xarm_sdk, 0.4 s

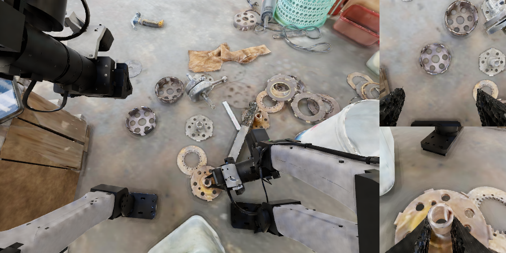R 86 -48 39, -28 84 -47, 93 35 6, 23. L 255 201 267, 36 -2 -93, 0 -100 2, 82. Camera 57 -4 554, 38 6 -92, 8 -100 -3
right.set_servo_cartesian([86.2, -47.9, 38.7, 172.5, -61.6, 117.2])
right.set_gripper_position(212)
left.set_servo_cartesian([255.5, 201.1, 266.9, 178.6, -21.1, 0.7])
left.set_gripper_position(740)

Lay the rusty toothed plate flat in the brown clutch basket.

right.set_servo_cartesian([108.7, -55.6, 93.3, 180.4, -63.5, 103.8])
right.set_gripper_position(0)
left.set_servo_cartesian([250.5, 185.3, 253.4, 178.2, -19.4, 3.2])
left.set_gripper_position(681)
